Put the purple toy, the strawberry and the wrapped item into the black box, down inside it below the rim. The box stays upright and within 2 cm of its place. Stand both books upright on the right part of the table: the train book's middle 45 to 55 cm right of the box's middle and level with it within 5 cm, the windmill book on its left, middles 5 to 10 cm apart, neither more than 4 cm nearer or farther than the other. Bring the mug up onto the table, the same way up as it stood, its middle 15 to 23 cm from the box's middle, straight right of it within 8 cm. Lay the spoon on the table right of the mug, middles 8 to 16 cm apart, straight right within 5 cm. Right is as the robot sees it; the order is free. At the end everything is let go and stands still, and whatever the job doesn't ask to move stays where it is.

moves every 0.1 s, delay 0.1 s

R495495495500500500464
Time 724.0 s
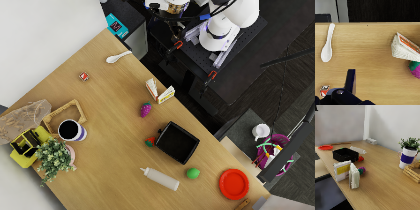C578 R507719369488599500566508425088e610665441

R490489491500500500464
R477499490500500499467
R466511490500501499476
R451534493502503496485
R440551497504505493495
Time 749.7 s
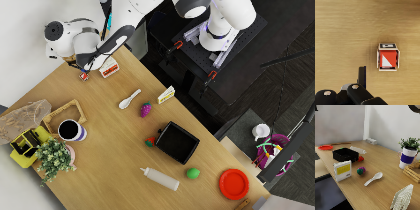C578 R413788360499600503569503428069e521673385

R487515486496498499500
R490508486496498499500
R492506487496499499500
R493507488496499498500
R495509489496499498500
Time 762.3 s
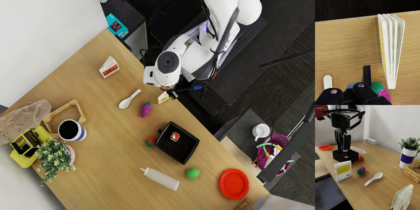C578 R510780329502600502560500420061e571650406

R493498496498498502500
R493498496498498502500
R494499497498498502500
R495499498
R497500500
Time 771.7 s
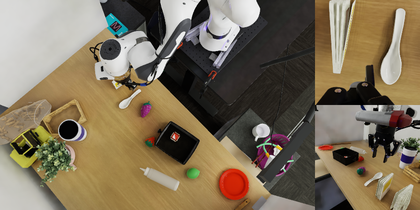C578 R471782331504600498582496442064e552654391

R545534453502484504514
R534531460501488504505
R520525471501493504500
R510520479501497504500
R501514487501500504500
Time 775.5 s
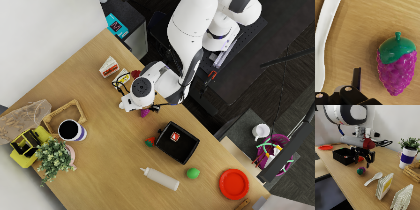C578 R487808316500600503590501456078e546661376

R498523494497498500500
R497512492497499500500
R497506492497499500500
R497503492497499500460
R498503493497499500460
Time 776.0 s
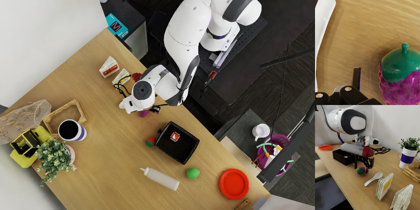C578 R487813316500600503590501457077e543664372

R498504494497499499460
R499504494497499499460
R499504495497500499460
R498503497498500500460
R499503498499500500460
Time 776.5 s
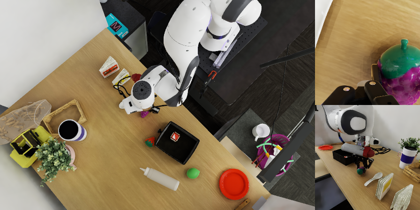C578 R486813315500600501591500457044e543665372

R500503499499500500460
R500503500500500500460
R500503500
R501503500
R501503500
R501503500
R502492502
R503481503
R507459499
R511437496
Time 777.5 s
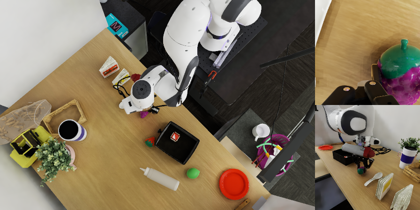C578 R486813314500600500591500458044e544663374

R528426481501494500490
R543423468501488500490
R558438457502480500490
R565454451502474501490
R565472449503470501490
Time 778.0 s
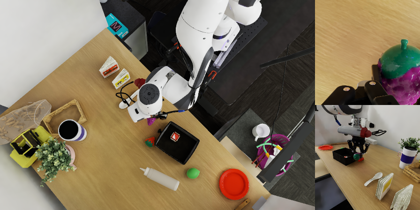C578 R500792299501600497596498473044e553658378

R562484449503469502490
R554494454504471502490
R546501457504474502490
R532507467504480502490
R520509476504485502490
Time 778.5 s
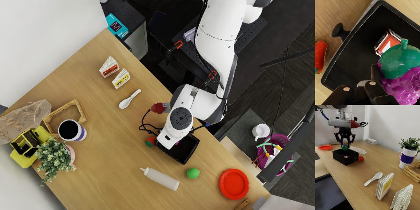C578 R523790279502600497600498508044e557659374

R512511483503490503490
R508511487503492503490
R507513488503495503490
R507514488502496503490
R505517490501498503490
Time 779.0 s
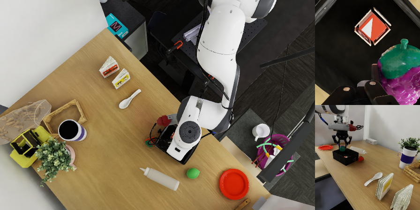C578 R529797273503600499598497517044e555663367

R504520491501499504490
R501522494501500504490
R499523496501500504490
R497520498501501504490
R496517499501501504490
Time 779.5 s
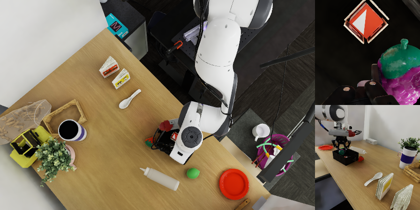C578 R532806271504600499598496520044e553668361

R495512499501501504490
R495507499501501504490
R494503499501501505490
R494501500501501505490
R494498500501502505490
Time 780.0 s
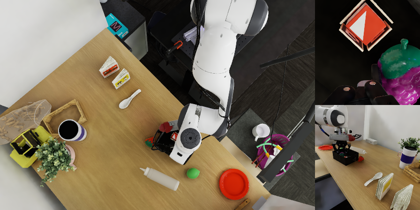C578 R532812270504600499598496520044e552671358

R494496500501502504490
R494495501501501504490
R494495501501501504490
R495495501501501504490
R495495501501501504490
R496495501501501504514
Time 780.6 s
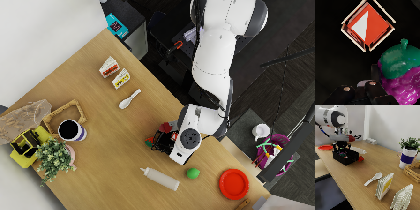C578 R531812270503600499598497519044e552671357

R498495502501501503513
R499495502501501502513
R500496503501500501507
R500496503
R500497504
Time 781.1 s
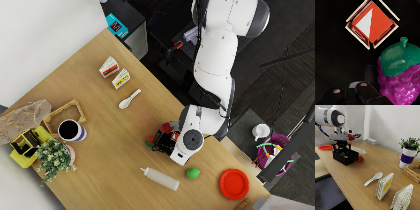C578 R530812269500600500598500519057e553671357

R500498504
R501499504
R501499504
R501500503
R501500502
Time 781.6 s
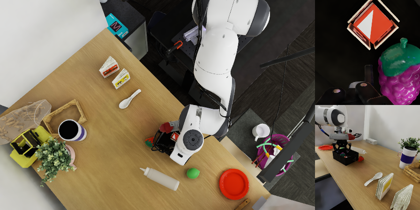C578 R530811270500600500598500518057e553671358

R501500502
hold
hold
hold
hold
hold
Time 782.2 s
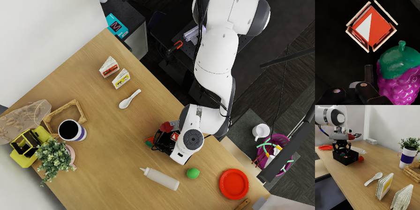C578 R530811271500600501598500519057e553670359

R500489499
R500477499
R492456500500501500500
R485439501500502499500
R470441502499519499500
R458449503499536498500
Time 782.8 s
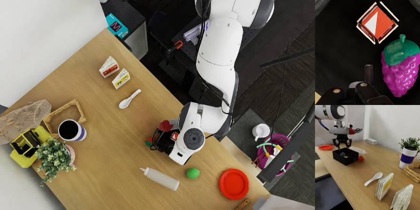C578 R526797271498600501599502514057e555666363

R450470503499551498521
R447487501499558497521
R447502498499562497518
R447510496499563497509
R449516493499558497500
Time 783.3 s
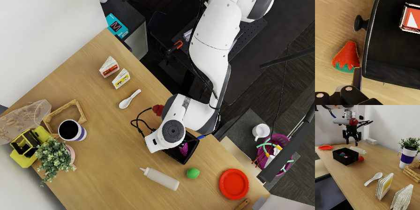C578 R508787275498600501589502454078e554663368

R451520491499552497500
R462520489499536497500
R470518487499523497500
R483514486499512497500
R491510487499507497500
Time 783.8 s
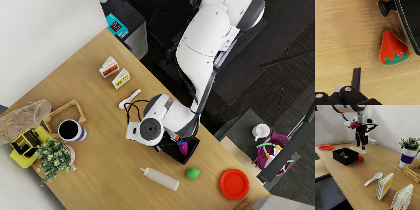C578 R492791277498600501555502416078e550667365

R497508488500504497500
R499507489500503497500
R499507489499503498500
R499507489499502498500
R499507491
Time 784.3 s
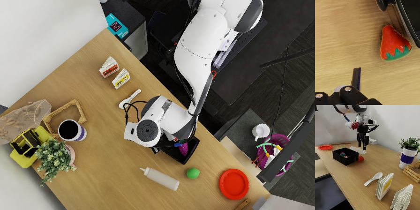C578 R491791276499600500552501414078e549668363

R499506493
R500503496
hold
hold
R501498501
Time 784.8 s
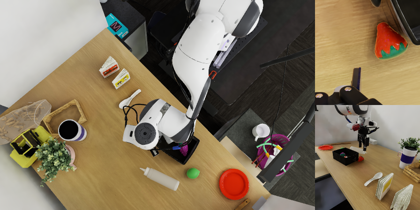C578 R490794273500600500550500414078e547670361

R501498501
R502498502
R502498502
R501498502
R501498502
R501498502
R501498502
R501498502
R501499502
R501499502
R501500502
R501501502
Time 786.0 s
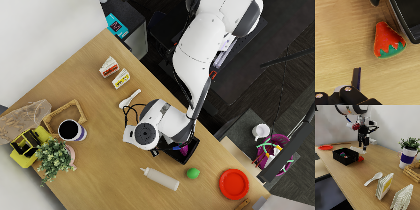C578 R490793273500600500551500414078e548670361

R501501502
hold
hold
hold
hold
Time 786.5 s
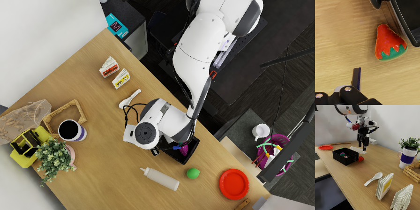C578 R491793274500600500551500414078e548670361

hold
R498508497500502500487
R496516494500504500487
R496524494500506500490
R496531493500509500500
R495535493499511501500
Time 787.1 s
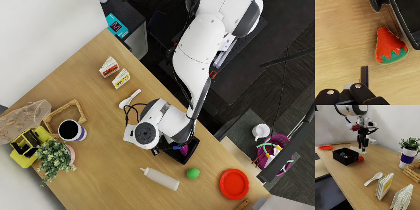C578 R491796274501600501549500413065e547671360

R495536492499512501500
R495535492499511501500
R495534493500509501500
R495532493500507502500
R495531492500505502500
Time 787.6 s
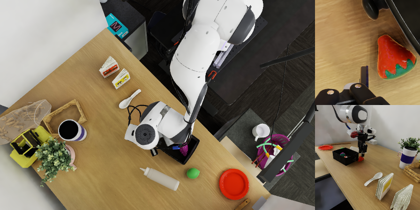C578 R491806275502600501541500409065e545675357

R495527491499504502500
R495523491499503502500
R496519490499503501500
R496515490499503501500
R496512490499503501500
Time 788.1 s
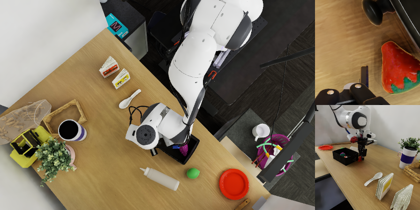C578 R491813275502600501540500408065e544678354

R495509490499503501500
R495508490499503501500
R495508490499503501500
R495508490500502502460
R496508491500502501460
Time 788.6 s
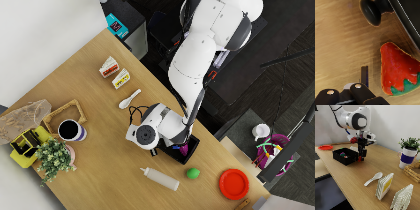C578 R491813274501600500539500408064e544678354

R497506493500501501460
R498504496500501501460
R499501499500500501460
R500502501501500501460
R500502502501500501460
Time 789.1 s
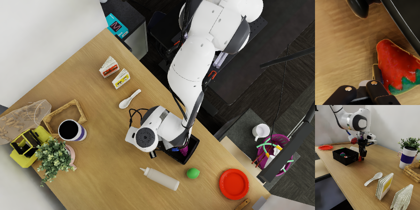C578 R490815272501600500537499407042e543680352

R499502502501500501460
R499502503
R499502503
R499502503
R499502503
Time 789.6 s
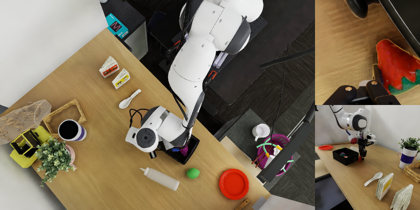C578 R490815272500600500537500407042e544680353

R500502503
R499502503
R499502503
R499502503
R499502503
R499502503
R499502503
R500502503
R500490503
R499479503
R500453503500499500490
R500428503500498500490
R509411504501484499490
R518403506501471499490
R535427505502462499490
R550455505502458499490
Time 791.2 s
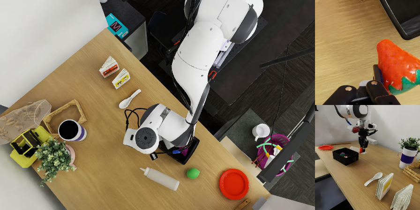C578 R492791268499600499554499416042e548672358

R552486507502461499490
R548506509502465499490
R535514510501470500490
R525514509500474500490
R517514507499478501490
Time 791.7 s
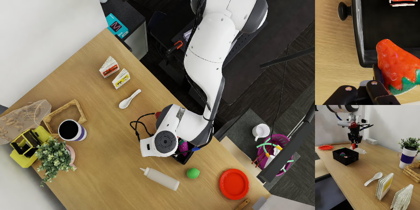C578 R509793268501600501583500444042e551668361

R513515505499482501490
R510518504499487500490
R508520503499490500490
R505521503499493500490
R503521502499494500490
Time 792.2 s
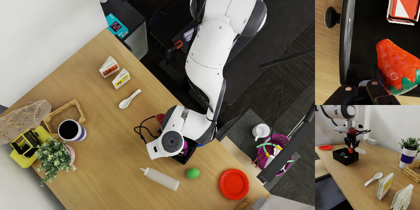C578 R513802268501600501589500455042e551671359

R502519502499495501490
R501516502499496501490
R500511502499496501490
R500506502500497500490
R500501502500497500490
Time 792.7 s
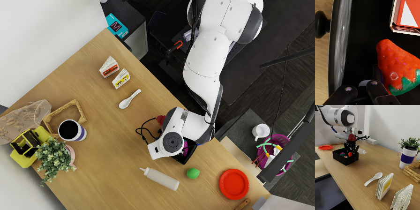C578 R513811268501600501590500456042e549674355

R499498501499497500490
R499495499499497501490
R499494499499497501490
R499493500499497501490
R499492500
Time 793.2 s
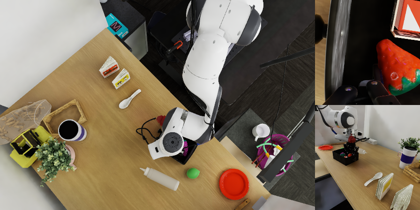C578 R513813269501600501590500457042e549675354

R499492500
R499492500
R499492501499498500514
R500492501500498500513
R500493502500499499513
R500494502500499499507
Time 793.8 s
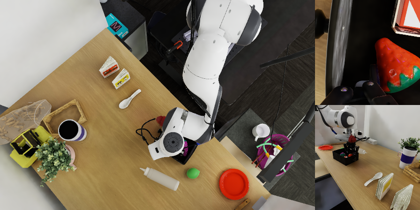C578 R513812268500600500591501458051e549675354

R501496504
R501498505
R501500505
R502501504
R502501503
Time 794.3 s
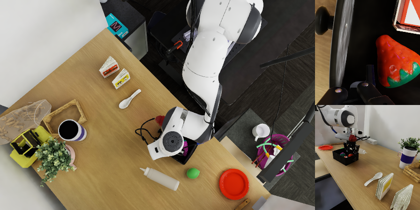C578 R513811268500600500591500459055e549674355

R502500501
hold
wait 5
R500488500
R500476500
R507453503
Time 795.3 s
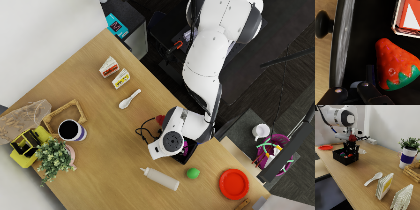C578 R513809269500600501591500459055e550672358

R514434505499499500500
R537437514498497500500
R557447524497496501500
R576473534495497501489
R586493540494499501489
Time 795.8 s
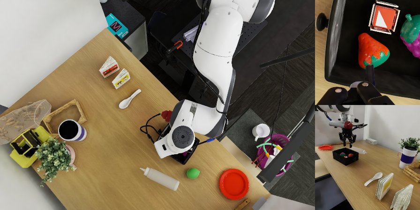C578 R522791271500600499593500463054e556663367

R590506540491500501492
R589512540489501501500
R587511539488500501500
R586509538488500500500
R585507536487499499500
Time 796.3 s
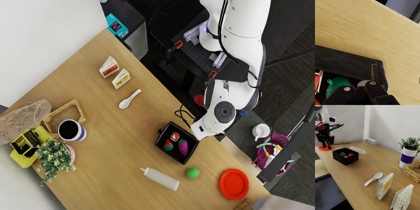C578 R560795287499600490595498468044e569655381

R585505535487498497500
R585505534487497496500
R585504532488496495500
R585504531489494495500
R586504530490493494500
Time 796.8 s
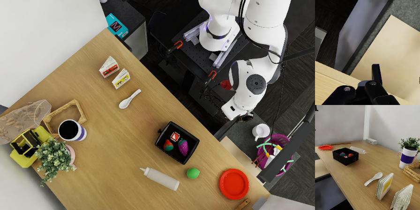C578 R593799301505598478597490478044e577652388

R577503525492492494500
R569503521494491495500
R552501512495493496500
R540501505496495497500
R526501498497497497500
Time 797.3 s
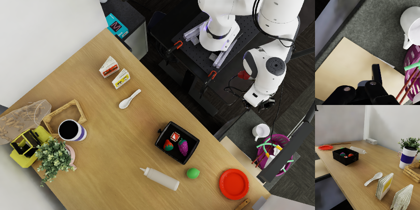C578 R615801311511596475599486490044e582652389

R516501494497499498500
R510501492498501498500
R509500492498502498500
R509500492498502498500
R510500492498502498500
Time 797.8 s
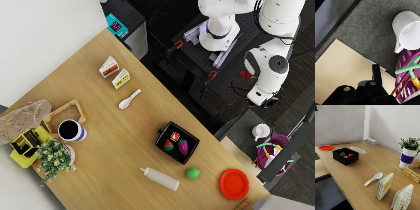C578 R618801312512596474599485493044e582652389

R508500492
R506501493
R504501494
R502501496
hold
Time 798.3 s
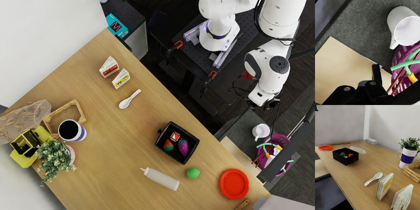C578 R620801310514595473598484492044e583653387

hold
hold
hold
hold
hold
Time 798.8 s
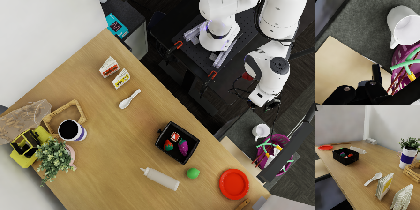C578 R620802310513595473598484492044e583653386

hold
hold
hold
hold
hold
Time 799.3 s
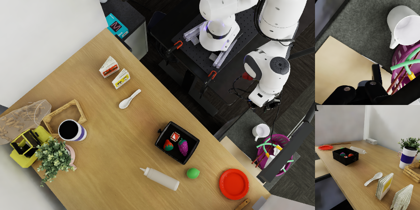C578 R620802310513595473598484492044e583653386

hold
hold
hold
hold
R501510497
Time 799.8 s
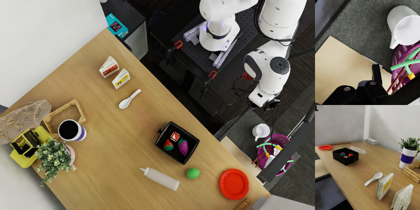C578 R620802310513595473598484492044e583653386

R503521492
R505539488
R506555484
R506566480
R507572477
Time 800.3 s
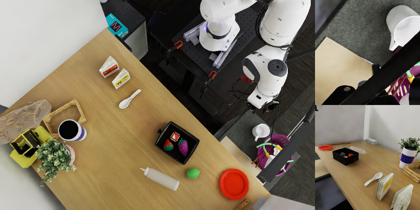C578 R621810308514595472598483492044e589659376

R509574475
R511574475
R516572475500500501500
R520570475500499501500
R525567475500498501500
